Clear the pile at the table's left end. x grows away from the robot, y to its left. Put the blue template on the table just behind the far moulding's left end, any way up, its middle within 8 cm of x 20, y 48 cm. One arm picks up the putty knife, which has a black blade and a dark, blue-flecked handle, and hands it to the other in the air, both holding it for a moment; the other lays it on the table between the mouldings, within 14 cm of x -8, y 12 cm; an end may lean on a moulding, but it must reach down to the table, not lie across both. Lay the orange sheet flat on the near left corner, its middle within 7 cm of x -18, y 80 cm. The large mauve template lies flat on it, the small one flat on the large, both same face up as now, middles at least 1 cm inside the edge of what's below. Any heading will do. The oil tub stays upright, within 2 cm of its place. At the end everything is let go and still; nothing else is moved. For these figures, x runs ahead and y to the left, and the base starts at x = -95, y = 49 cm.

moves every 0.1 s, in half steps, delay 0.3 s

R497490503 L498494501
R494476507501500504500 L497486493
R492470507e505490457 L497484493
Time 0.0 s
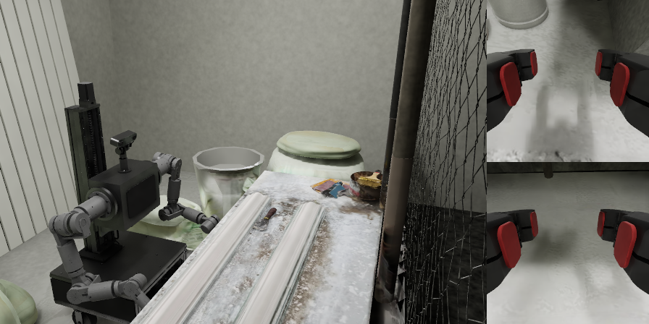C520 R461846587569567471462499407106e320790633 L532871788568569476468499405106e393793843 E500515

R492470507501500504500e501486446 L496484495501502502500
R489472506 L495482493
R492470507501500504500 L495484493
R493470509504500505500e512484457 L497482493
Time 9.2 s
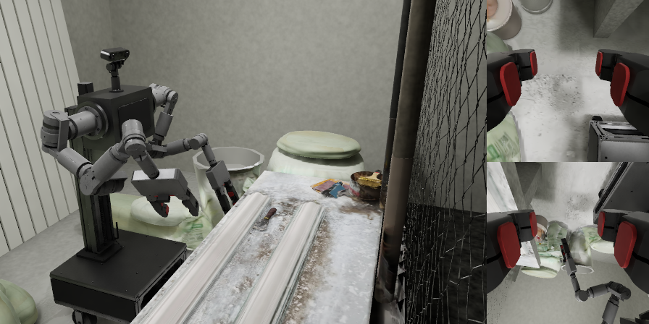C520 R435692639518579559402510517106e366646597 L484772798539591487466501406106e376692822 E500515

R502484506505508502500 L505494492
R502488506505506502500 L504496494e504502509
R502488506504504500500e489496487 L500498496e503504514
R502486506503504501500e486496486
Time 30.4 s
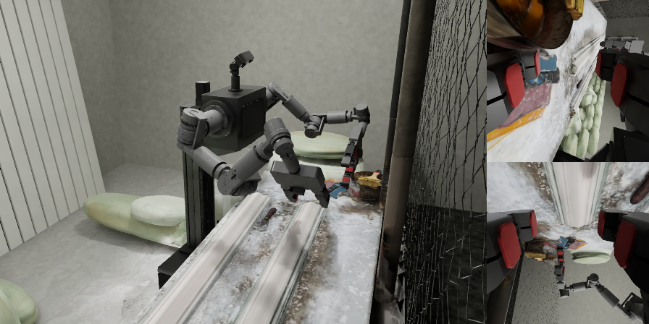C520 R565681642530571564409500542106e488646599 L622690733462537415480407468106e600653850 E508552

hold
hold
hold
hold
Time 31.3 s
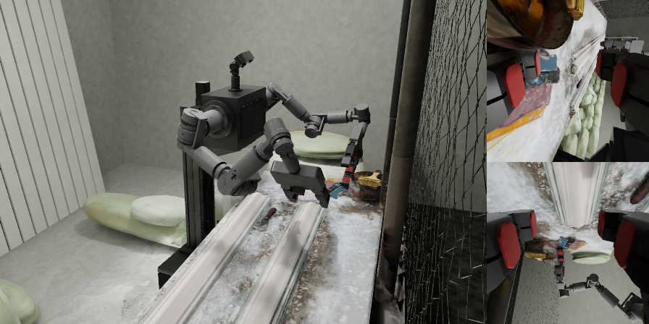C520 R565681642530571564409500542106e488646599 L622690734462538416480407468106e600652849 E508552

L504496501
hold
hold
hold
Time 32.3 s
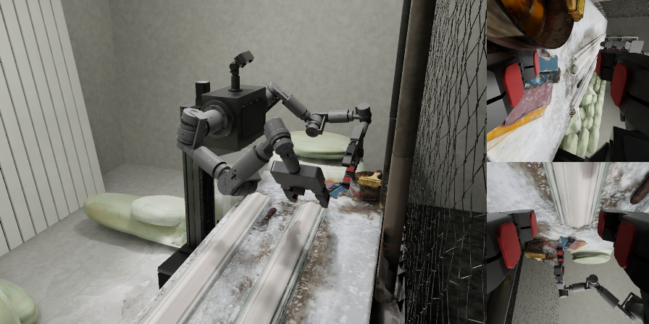C520 R565681642530571564409500542106e488646599 L623690734462538416480407468106e601651849 E508552

hold
hold
hold
L498502501
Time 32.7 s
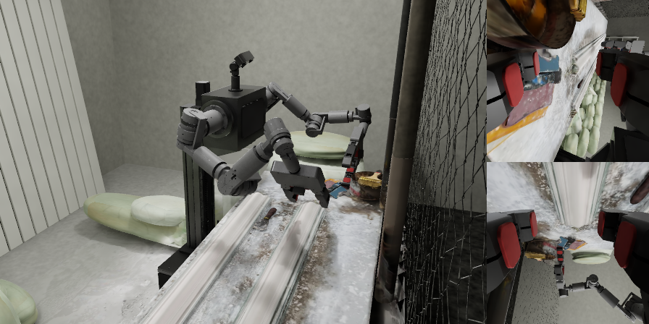C520 R565681642530571564409500542106e488646599 L623691734462538416480408468106e601652849 E508552

L496504501
L498504501
L500504500
L500504500
L500504500
L500506500
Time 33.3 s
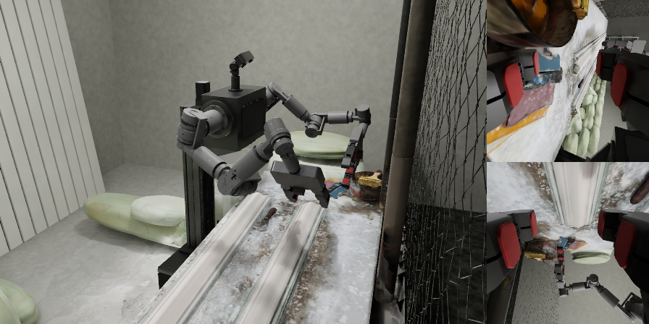C520 R565681642530571564409500542106e488646599 L622692734462538416480408468106e600652849 E508552

L500506500
L500500500
L500500500
L501500502
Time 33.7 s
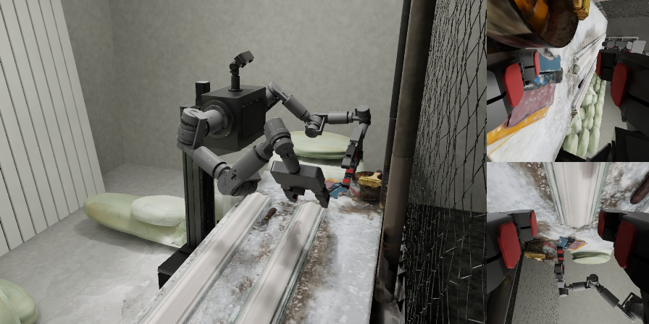C520 R565681642530571564409500542106e488646599 L623693734462538416480407468106e600652849 E508552

hold
L497498497
L495496491
L493498483
L489500478
L487500477
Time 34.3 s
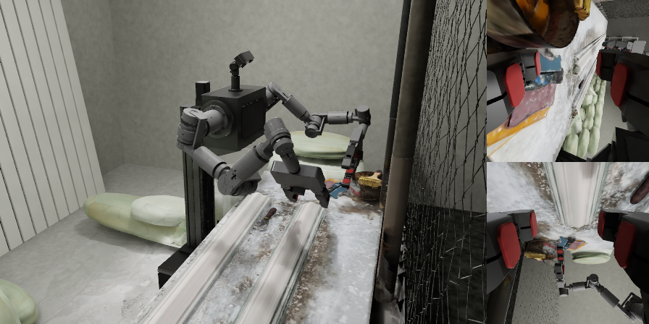C520 R565681642530571564409500542106e488646599 L622693734462538415480407468106e600653849 E508552

L489500478
L494500487
L494500487
L491500484
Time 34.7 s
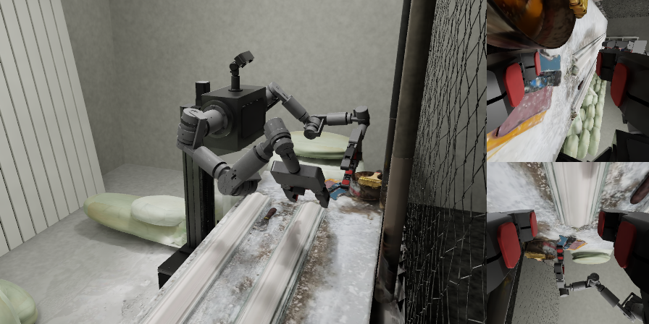C520 R565681642530571564409500542106e488646599 L620693729462538415480407468106e599655848 E508552

L491500484
L494500487
L494498487
L494498487
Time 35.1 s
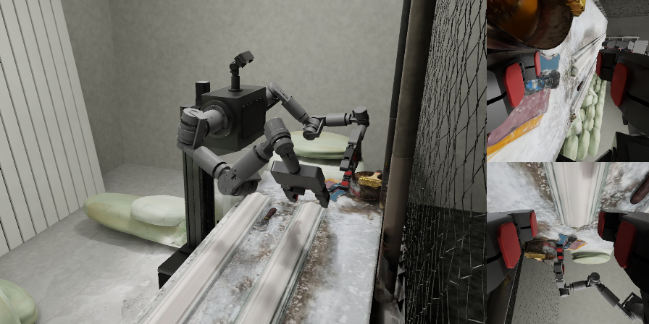C520 R565681642530571564409500542106e488646599 L619693726462538415480407468106e599656847 E508552

L495500489
L495500491
L496500493
L496500493
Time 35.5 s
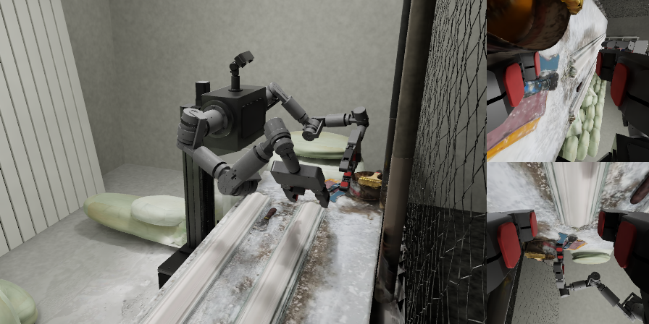C520 R565681642530571564409500542106e488646599 L618693724462538415480407468106e598657846 E508552

L496500493
L496500493
L496500493
L499498496
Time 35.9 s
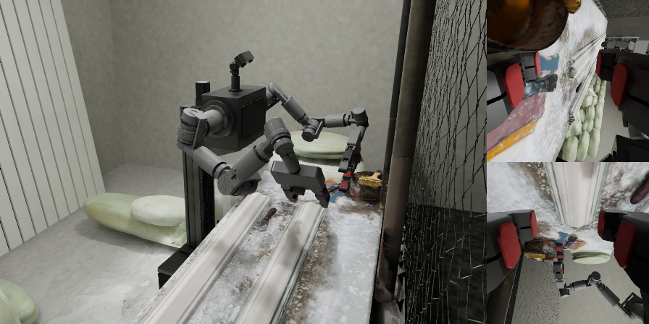C520 R565681642530571564409500542106e488646599 L617693722462538415480407468106e598658845 E508552

L499498496
L496500495
L496500493
L496500495
